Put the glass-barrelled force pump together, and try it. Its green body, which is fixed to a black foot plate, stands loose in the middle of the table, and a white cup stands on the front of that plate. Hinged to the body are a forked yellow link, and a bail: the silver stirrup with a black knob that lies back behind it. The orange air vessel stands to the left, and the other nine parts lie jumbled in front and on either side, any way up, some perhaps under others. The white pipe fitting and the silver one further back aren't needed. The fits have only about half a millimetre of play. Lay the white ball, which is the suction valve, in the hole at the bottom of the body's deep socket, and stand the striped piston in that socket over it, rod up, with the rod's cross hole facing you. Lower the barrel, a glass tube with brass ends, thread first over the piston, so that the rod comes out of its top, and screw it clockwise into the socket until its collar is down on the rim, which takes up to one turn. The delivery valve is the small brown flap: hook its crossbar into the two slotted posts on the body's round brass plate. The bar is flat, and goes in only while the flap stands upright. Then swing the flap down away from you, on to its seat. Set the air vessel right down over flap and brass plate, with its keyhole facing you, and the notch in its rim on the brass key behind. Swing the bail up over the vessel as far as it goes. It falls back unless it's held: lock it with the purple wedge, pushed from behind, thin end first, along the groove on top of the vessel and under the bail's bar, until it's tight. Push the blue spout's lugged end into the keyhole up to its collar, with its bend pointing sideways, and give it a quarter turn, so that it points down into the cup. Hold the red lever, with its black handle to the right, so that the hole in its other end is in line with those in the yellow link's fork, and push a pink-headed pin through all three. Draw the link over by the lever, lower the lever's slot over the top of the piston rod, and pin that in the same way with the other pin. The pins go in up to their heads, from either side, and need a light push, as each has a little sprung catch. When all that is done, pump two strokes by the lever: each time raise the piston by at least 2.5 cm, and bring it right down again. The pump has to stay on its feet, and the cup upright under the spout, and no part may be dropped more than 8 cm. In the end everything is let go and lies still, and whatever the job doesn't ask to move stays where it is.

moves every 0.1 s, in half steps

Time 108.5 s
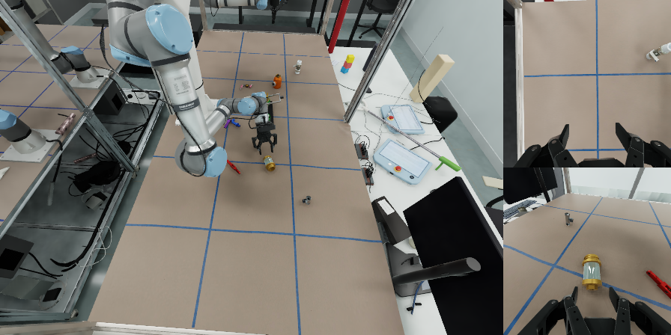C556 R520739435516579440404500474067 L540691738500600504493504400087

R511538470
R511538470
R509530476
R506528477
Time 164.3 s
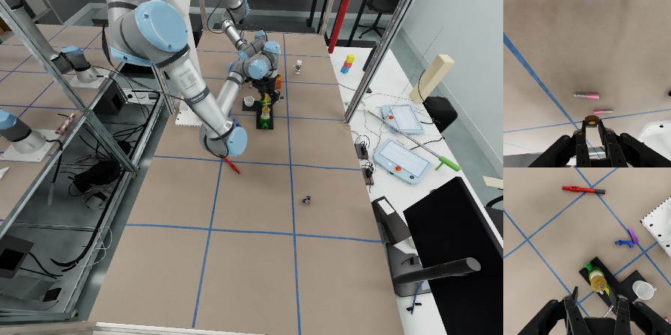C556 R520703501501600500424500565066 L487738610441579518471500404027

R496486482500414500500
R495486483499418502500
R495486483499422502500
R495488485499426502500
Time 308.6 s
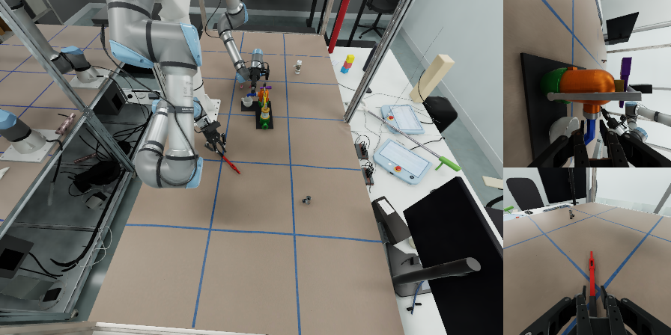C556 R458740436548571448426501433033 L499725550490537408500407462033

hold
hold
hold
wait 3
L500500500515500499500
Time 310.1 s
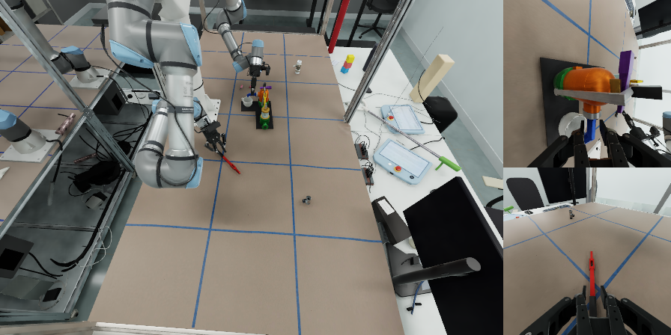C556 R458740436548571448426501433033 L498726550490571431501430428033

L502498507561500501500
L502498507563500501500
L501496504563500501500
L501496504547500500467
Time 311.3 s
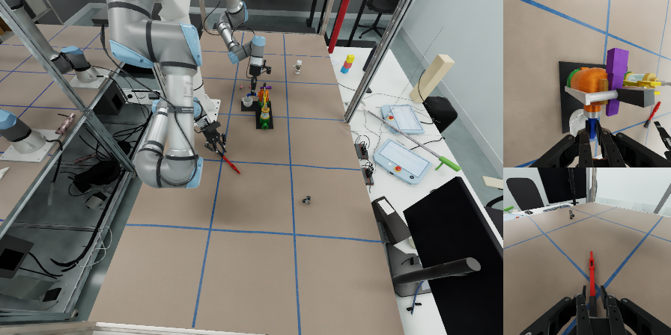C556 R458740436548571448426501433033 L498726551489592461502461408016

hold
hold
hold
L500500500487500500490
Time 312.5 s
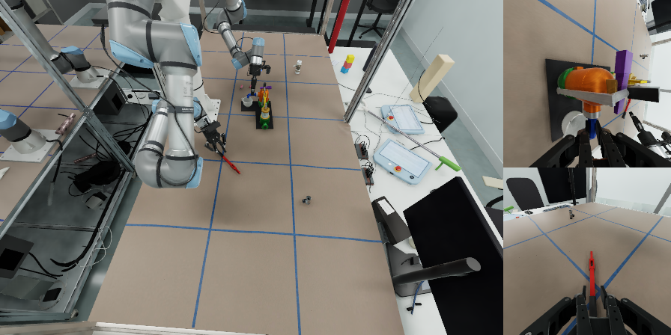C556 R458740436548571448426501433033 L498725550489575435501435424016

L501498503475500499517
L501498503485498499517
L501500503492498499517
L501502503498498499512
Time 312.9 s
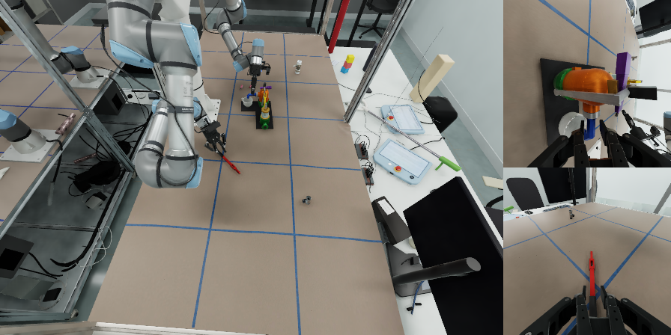C556 R458740436548571448426501433033 L498725550489570429501429430033

L499502504
hold
hold
hold
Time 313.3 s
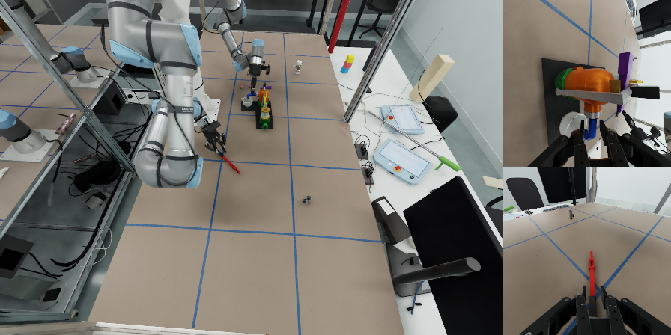C556 R458740436548571448426501433033 L498725550490570429501429430033

hold
hold
hold
L502492507
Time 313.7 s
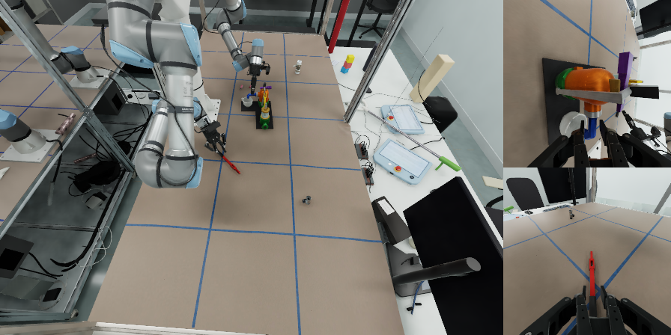C556 R458740436548571448426501433033 L498725551490570429501429430033

L503484516
L504476525
L506478524
L505472521
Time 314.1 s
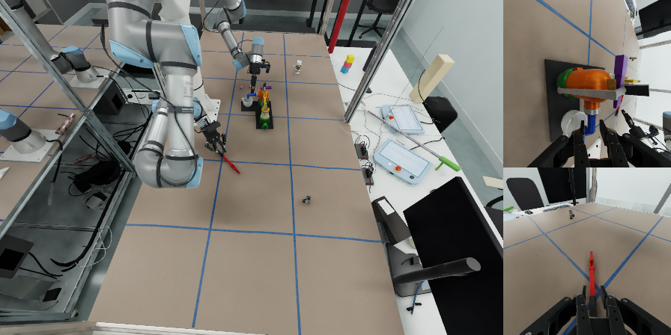C556 R458740436548571448426501433033 L498723553490570429501429430033

L505468521
L506462519
L505458521
L506458519
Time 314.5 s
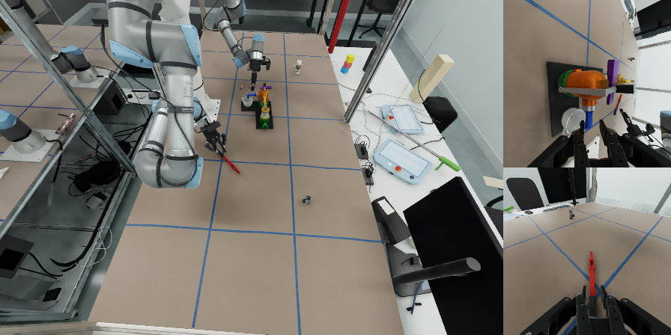C556 R458740436548571448426501433033 L499720555490570429501429430033

L503468514
L503478510
L502488505
L503494503
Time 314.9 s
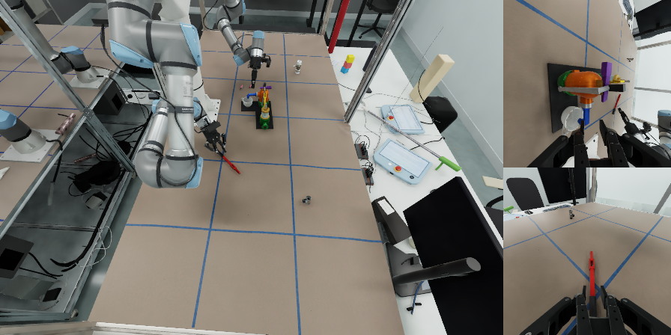C556 R458740436548571448426501433033 L499716556490570429501429430033

L501496503
L502498501
hold
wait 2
R506508494500500500494
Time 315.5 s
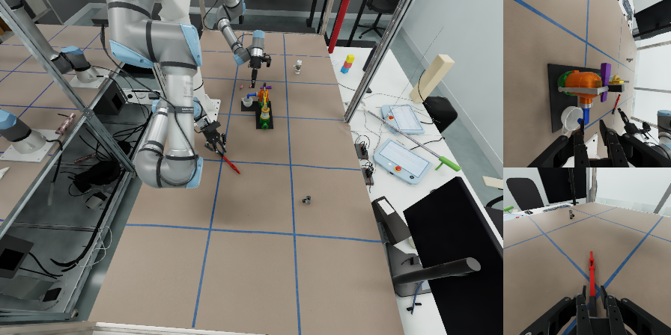C556 R458740436548571448426501433033 L499715556490570429501429430033

R511518487499502502494
R517526483499502502494
R520532475
R522534474
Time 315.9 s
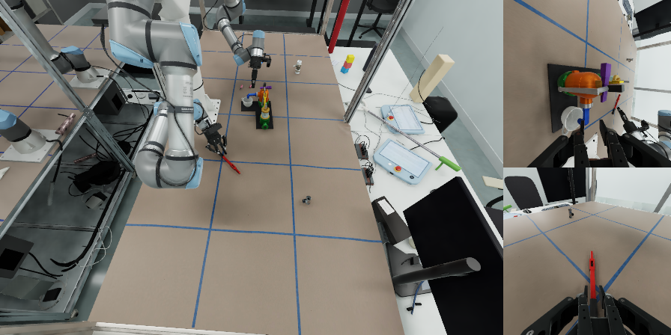C556 R459742435548571448425501433027 L499715556490570429501429430033

R519528477
R519528477
R516528478
R516526478
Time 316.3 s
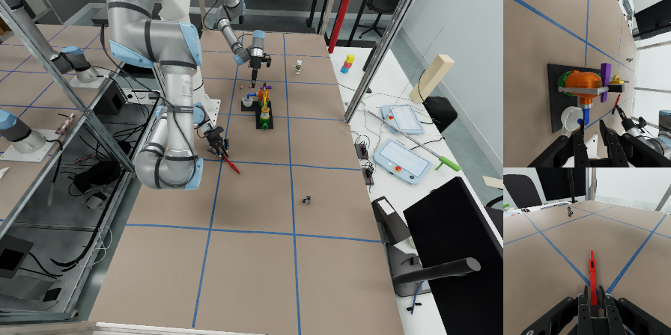C556 R462746432547571448425501434027 L499715556490570429501429430033

R512520483
R508514488
R505508491
R502504494
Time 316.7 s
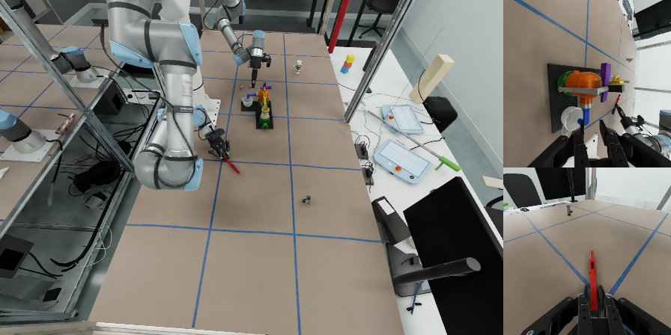C556 R463748431547571448425501434027 L499716556490570429501429430033

R501502496
hold
hold
hold
hold
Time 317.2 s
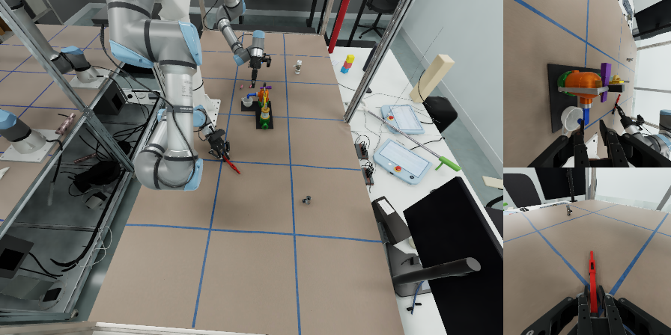C556 R463748430547571447425501434027 L499716556490570429501429430033

R499498502499500502474
R499498502499500502474
R499498502499500502474
hold
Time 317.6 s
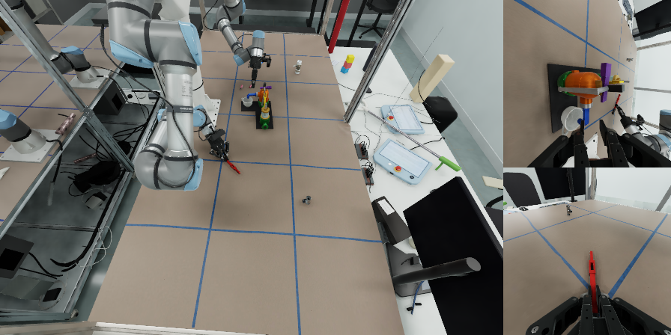C556 R463748430547571447425500434013 L499716556490570429501429430033

R501500503500500500488
R501500503500500500488
R500500500501500498488
hold
hold
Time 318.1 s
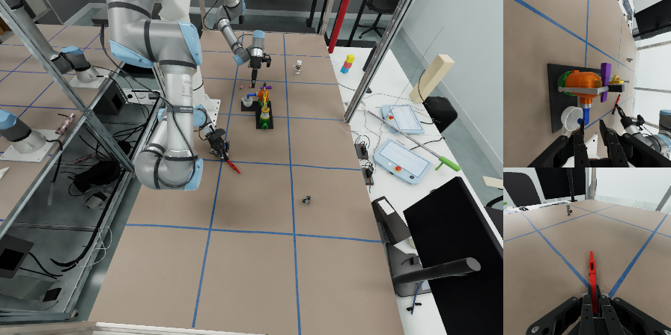C556 R463748431547571447425500434012 L499715556490570429501429430033

hold
hold
R499490497
R500478500
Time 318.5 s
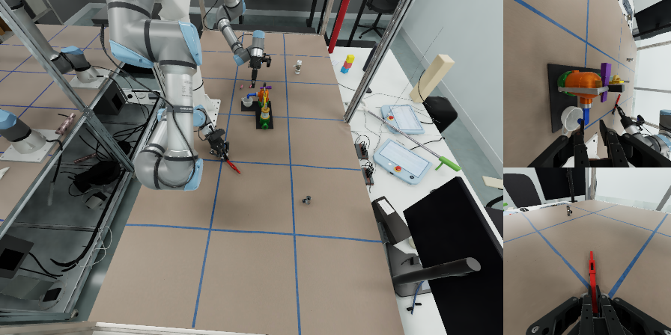C556 R463748430547571447425500434012 L499716556490570429501429430033

R500474500
R500466500
R500462500
R500456500
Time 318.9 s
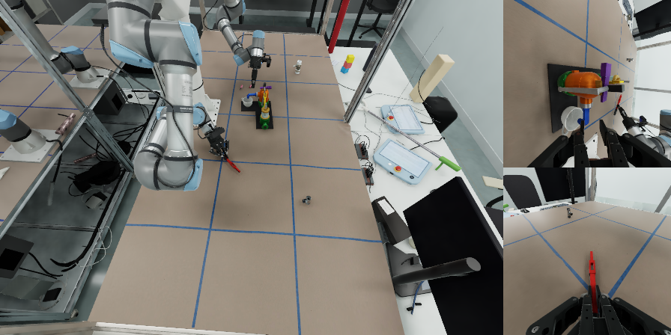C556 R463744430547571447425501434012 L499716556490570429501429430033

R500452500
R500458500
R500468500
R500480500
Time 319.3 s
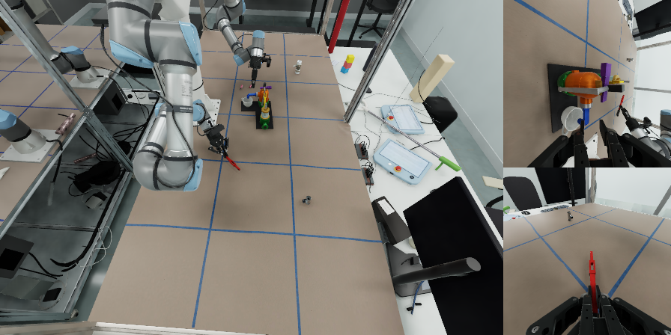C556 R463739430547571447425501434012 L499716556490570429501429430033

R500490500
R499494502
hold
hold
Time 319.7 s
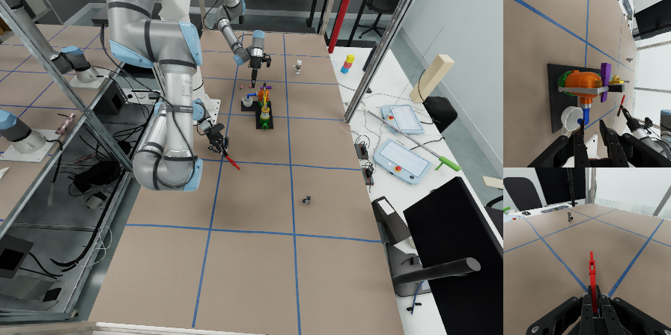C556 R463738430547571447425500434012 L499716556490570429501429430033

hold
hold
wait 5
R503502499
R505502504499498504490
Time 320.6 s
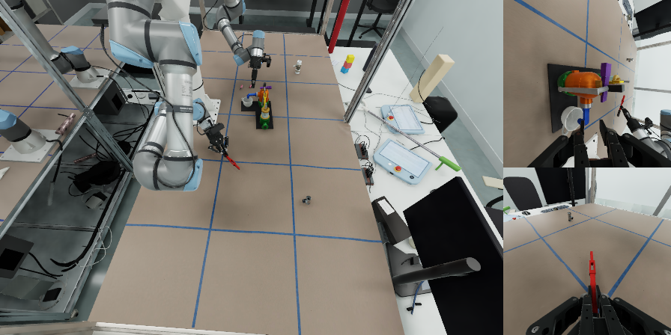C556 R463738431547571447425500434012 L499716556490570429501429430033

R510502508497498508490
R516502514498496512490
R524502523496494518490
R531500532496490522490
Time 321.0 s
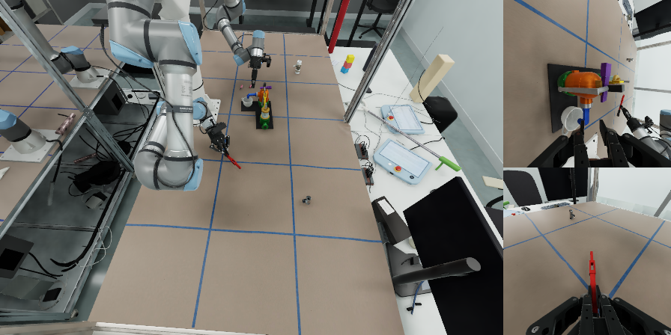C556 R464738432545572447426496432012 L499716556490570429501429430033

R538500541497488527490
R546498550498484529490
R554496557499482533490
R562492565500478536490
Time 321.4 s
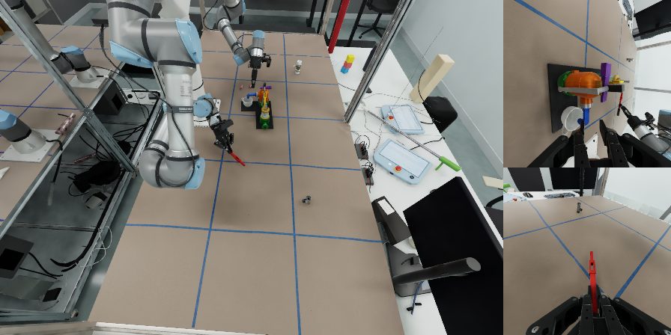C556 R469738438539577449432487428012 L499716556490570429501429430033

R572486572502474537490
R580480580504468537490
R588472587507464539490
R597464592510458538490
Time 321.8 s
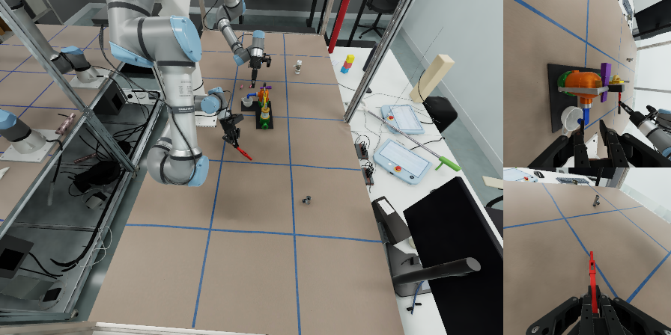C556 R478736447532583454444478420012 L499716556490570429501429430033

R604456595511454536490
R610448597513450534490
R616438599514448533490
R618430597515444529490
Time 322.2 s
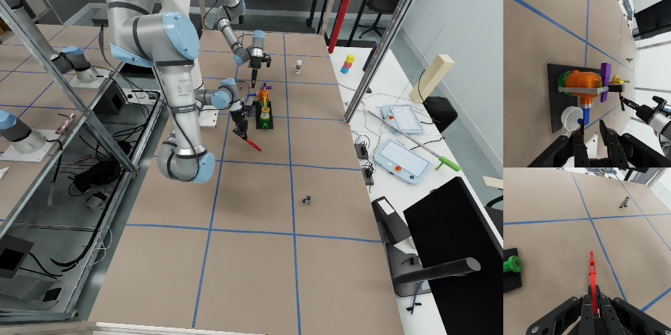C556 R491731459527590465465475410012 L499716556490570429501429430033

R621420596517442525490
R621414594516440521490
R621408590515438516490
R616404584515438512490
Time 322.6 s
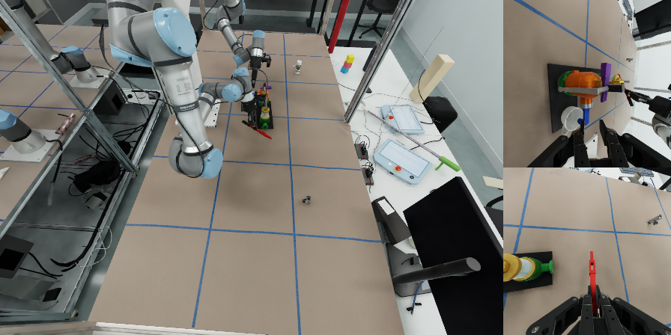C556 R505721471525594477490479403012 L499716556490570429501429430033

R612400578514440507490
R605400569513442505490
R597402562512446502490
R587408554510450501490
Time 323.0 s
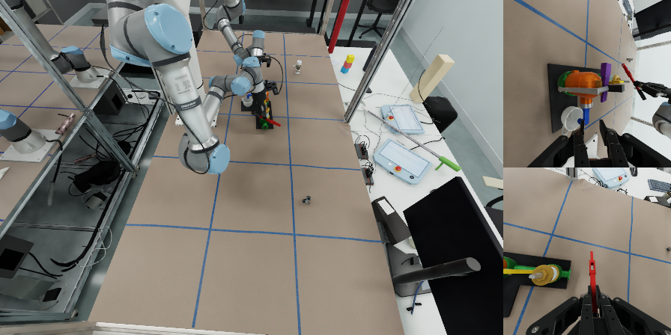C556 R518709479526596489515485402012 L499716556490570429501429430033

R577416547509456499490
R564428540507462498490
R551440531505470498490
R537456522505478498490
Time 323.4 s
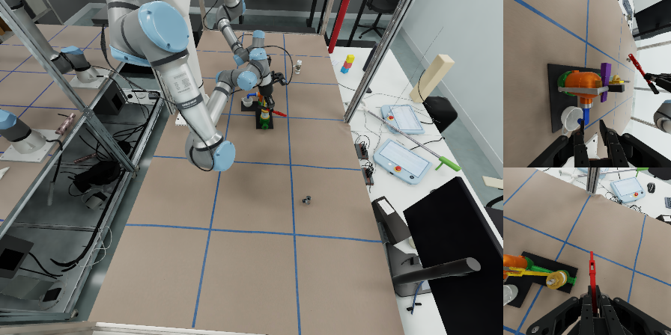C556 R526700485528596497531488406012 L499716556490570429501429430033

R523472513503486499490
R514484507503492499490
R508492503
R504496499
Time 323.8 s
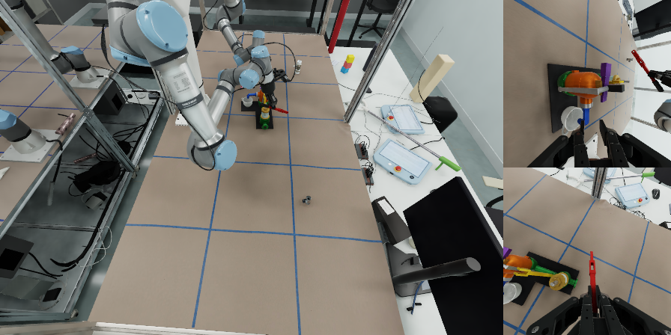C556 R528698486528596499535489407012 L499716556490570429501429430033

R503498499
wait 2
R499502502499498502490
R499506510503488503490
R498514523506474506490
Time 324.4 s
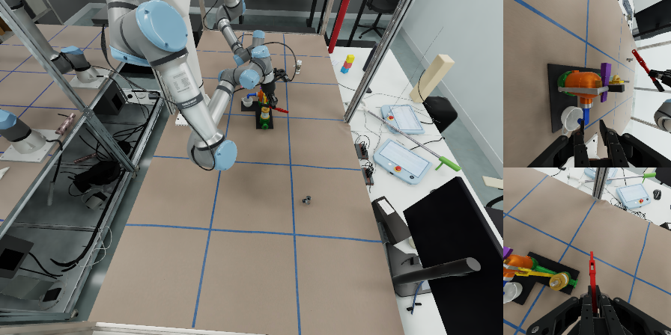C556 R528698486528596500537490408012 L499716556490570429501429430033

R497520539510456508490
R493526550516438508490
R490528558521422507490
R484526562526408505490
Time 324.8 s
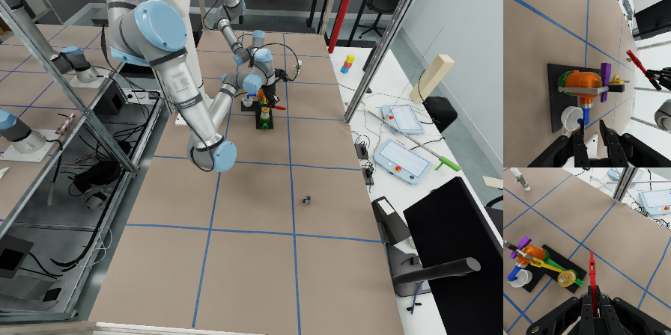C556 R528700491524596510554495416012 L499716556490570429501429430033

R480522563527398501490
R473518558531390496490
R467512550532388492490
R465508538532390488490
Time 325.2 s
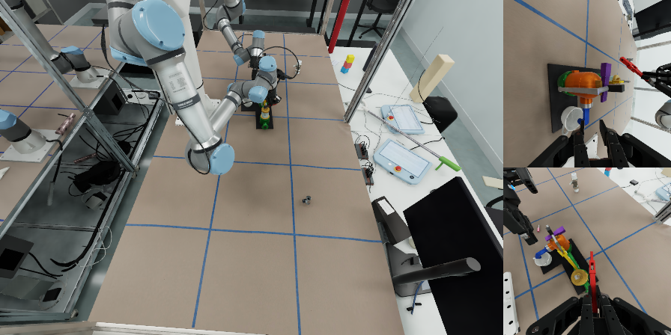C556 R525703499514594533587505451012 L499716556490570429501429430033

R463504527531396484490
R464500517529408483490
R467498509525422483490
R473498505519442488490
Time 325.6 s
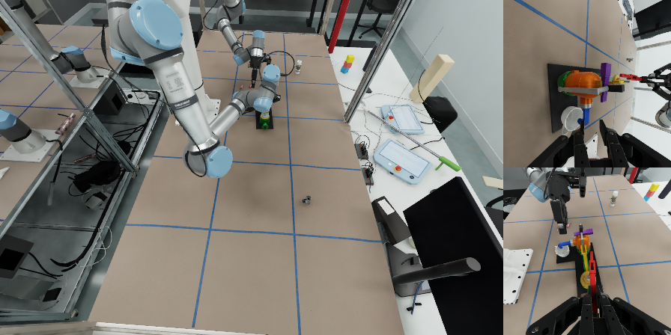C556 R521703502504588547599502489012 L499716556490570429501429430033

R482500502512462491490
R489500500508478496490
R494502500503490497490
hold
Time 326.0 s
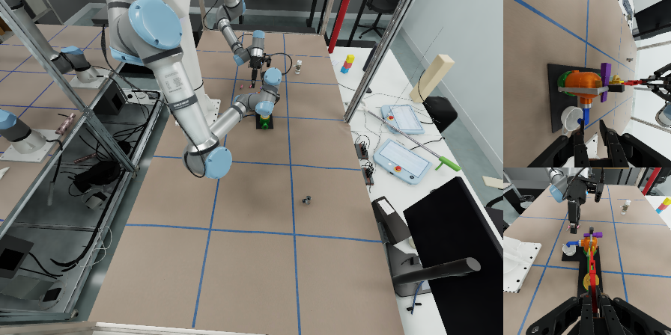C556 R519702502500586551600499501012 L499716556490570429501429430033

hold
hold
hold
hold
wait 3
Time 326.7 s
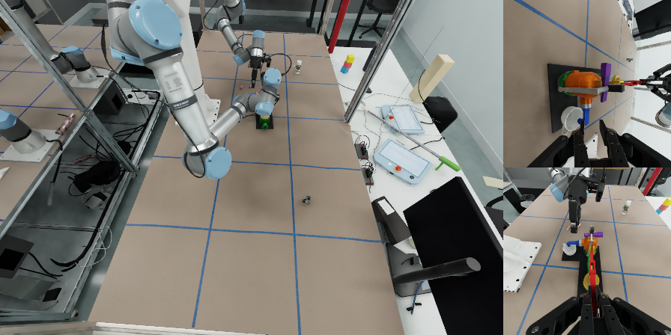C556 R519703502500586551600499502012 L499716556490570429501429430033

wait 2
L501502503502498501500
L502510507507492505500
L503520516517482511500
L501530526529470515500
L498542540539460520500
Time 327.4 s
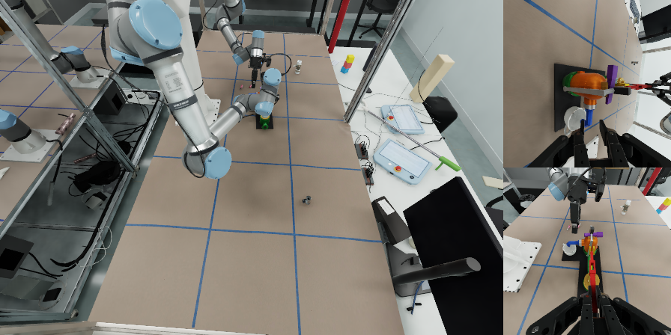C556 R519703502500586551600499501012 L500717558492574433508433426033

L494548557549450522500
L491550573556446522500
L487548589560444522500
L483542600559444519500
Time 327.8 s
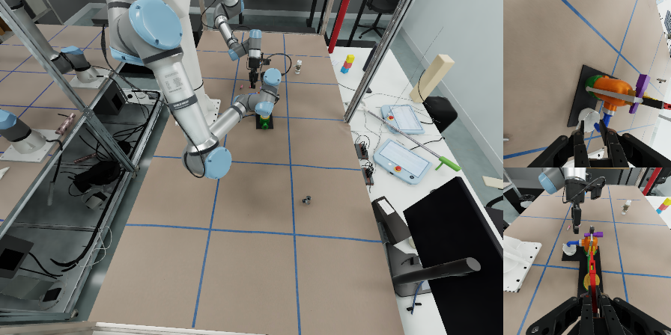C556 R519703502500586551600499501012 L499723566497586449531453418033

L481534601556450516500
L481526595548456513500
L483518577537468509500
L487510553524478504500
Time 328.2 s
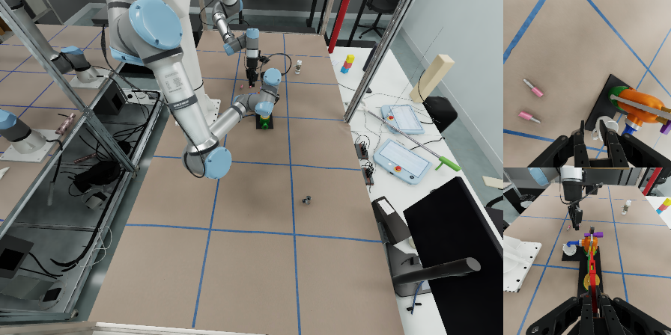C556 R519703502500586551600499501012 L497727577500595468548472417033

L491506531514488503500
L494502517508494501500
L495502507
L497502503
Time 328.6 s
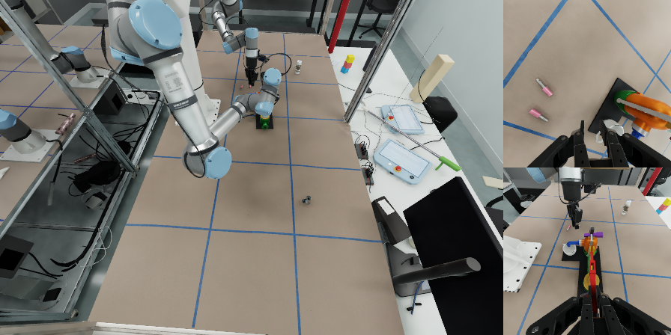C556 R519703502500586551600499501012 L497727579500596472552476418033

hold
hold
L499506504504494501500
L500518517512480502500
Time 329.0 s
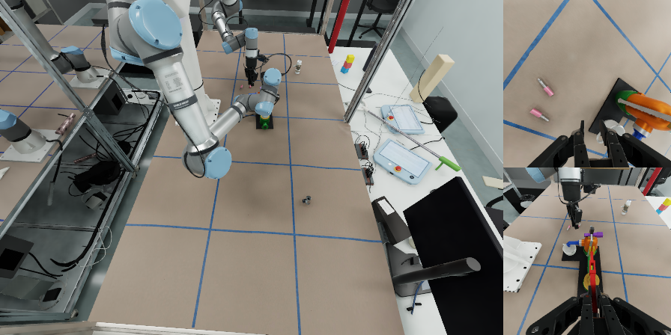C556 R519703502500586551600499501012 L496728580501596473553477418033

L499536538527462501500
L496552564542442500500
L492560588556426497500
L487558608565418491500
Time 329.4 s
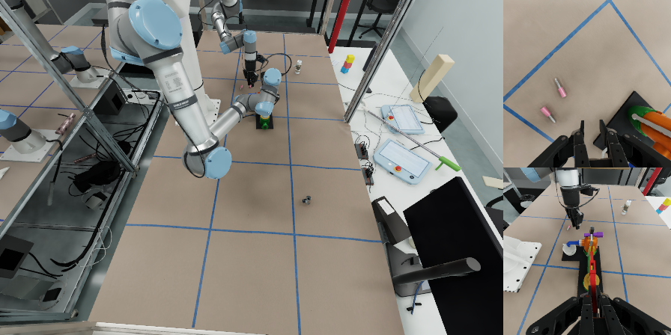C556 R519703502500586551600499501012 L496732585503599486566487426033

L484548617567420486500
L484532611560430481500
L487518591547446483500
L491508561533464486500
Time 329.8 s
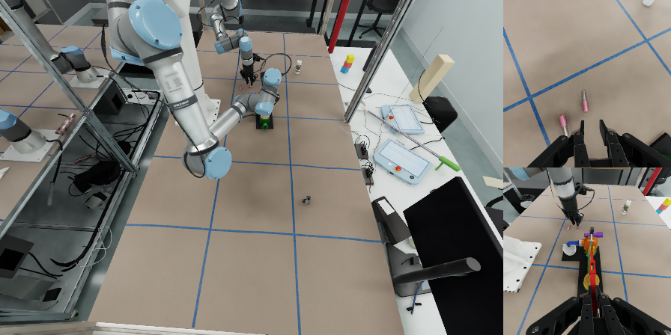C556 R519703502500586551600499501012 L494738600509598517587500451033

L495504537518480492500
L498502518510490495500
L499500508505496498500
hold
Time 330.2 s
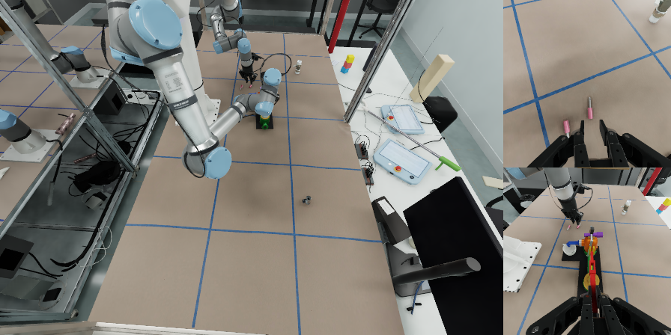C556 R519703502500586551600499501012 L493738603511597523590500457033

hold
hold
hold
hold
L502512501498500499493
